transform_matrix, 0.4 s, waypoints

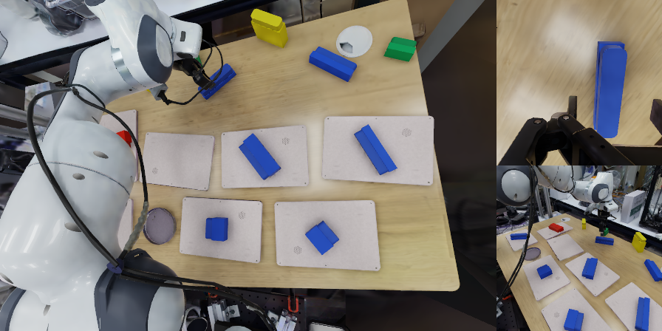R 773 133 90, 5 -2 -100, 78 62 3, 73. Camera 459 -199 700, 9 28 -95, 7 -96 -28
matrix: -0.620 0.783 0.050 0.773 0.783 0.622 -0.021 0.133 -0.048 0.027 -0.999 0.090; gripper: 0.073

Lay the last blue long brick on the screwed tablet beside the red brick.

matrix: -0.629 0.777 0.034 0.779 0.777 0.629 0.001 0.137 -0.020 0.027 -0.999 0.076
